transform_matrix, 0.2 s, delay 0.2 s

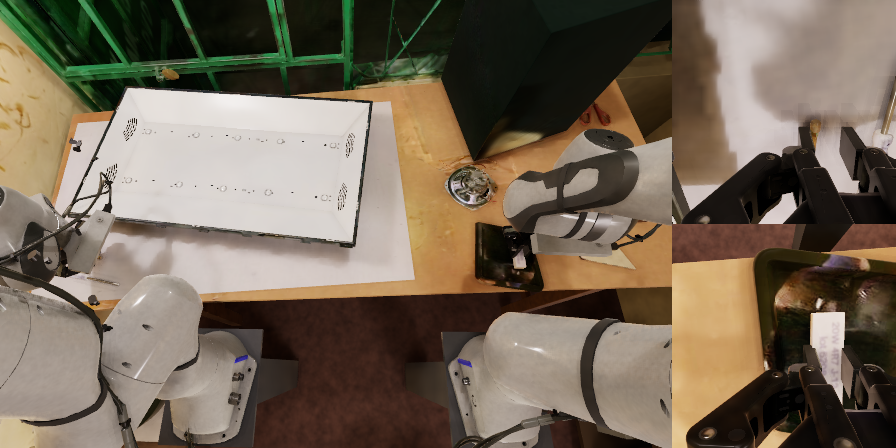R 256 -396 31, -23 1 -97, 4 100 0, 22. L 241 643 27, 3 18 -98, -99 16 0, 28. Camera 3 1 833, 37 4 -93, 2 -100 -4
right matrix: -0.971 0.045 -0.234 0.256 0.043 0.999 0.014 -0.396 0.234 0.003 -0.972 0.031; gripper: 0.022
left matrix: -0.162 -0.986 0.025 0.241 -0.971 0.164 0.176 0.643 -0.178 0.004 -0.984 0.027; gripper: 0.028

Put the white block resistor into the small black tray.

right matrix: -0.969 0.051 -0.242 0.257 0.049 0.999 0.014 -0.397 0.242 0.002 -0.970 0.022; gripper: 0.000
left matrix: -0.161 -0.986 0.029 0.248 -0.972 0.164 0.169 0.650 -0.172 -0.001 -0.985 0.008; gripper: 0.027
